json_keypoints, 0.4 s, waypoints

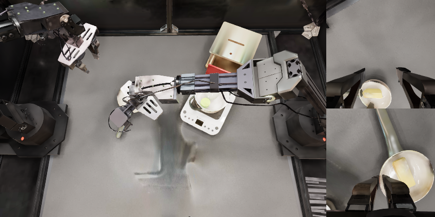R 75 92 37, 12 9 -99, 65 75 14, 5. L 189 260 140, 0 -1 -100, 91 -42 0, 51. Camera -202 1 766, 35 3 -94, 1 -100 -3
{"right": {"points": [60.8, 81.7, 156.2, 66.6, 83.1, 35.7, 82.9, 101.8, 39.3]}, "left": {"points": [189.4, 261.5, 260.0, 221.7, 245.5, 140.2, 157.2, 275.1, 139.8]}}

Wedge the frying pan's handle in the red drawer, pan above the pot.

{"right": {"points": [60.8, 82.5, 193.6, 68.2, 90.0, 73.6, 81.0, 105.0, 77.0]}, "left": {"points": [189.3, 261.6, 260.0, 221.9, 245.3, 140.3, 157.1, 275.2, 139.8]}}
